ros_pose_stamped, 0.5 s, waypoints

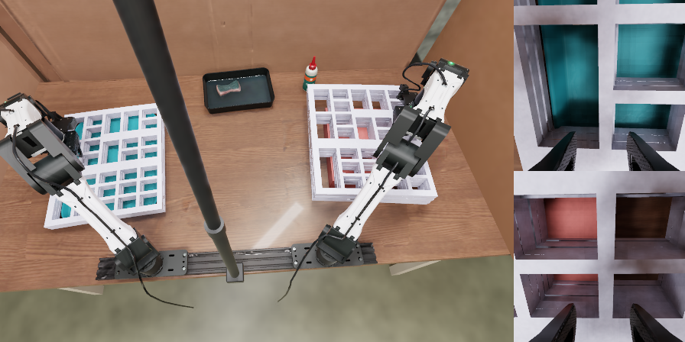R 344 -518 132, 5 2 -100, -8 -100 -2, 38. L 350 528 79, 8 2 -100, 9 -100 -1, 35. Camera -162 -45 873, 47 -2 -88, -5 -100 -1
right_pose: {position: {x: 0.3440, y: -0.5175, z: 0.1316}, orientation: {x: -0.999, y: 0.041, z: -0.023, w: 0.009}}
right_gripper: {position: 0.0384}
left_pose: {position: {x: 0.3502, y: 0.5284, z: 0.0791}, orientation: {x: -0.998, y: -0.044, z: -0.040, w: 0.008}}
left_gripper: {position: 0.0348}

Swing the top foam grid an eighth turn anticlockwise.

right_pose: {position: {x: 0.3474, y: -0.5206, z: 0.1519}, orientation: {x: -0.999, y: 0.041, z: -0.032, w: 0.001}}
right_gripper: {position: 0.0386}
left_pose: {position: {x: 0.3438, y: 0.5233, z: 0.0565}, orientation: {x: -0.998, y: -0.049, z: -0.032, w: 0.001}}
left_gripper: {position: 0.0344}
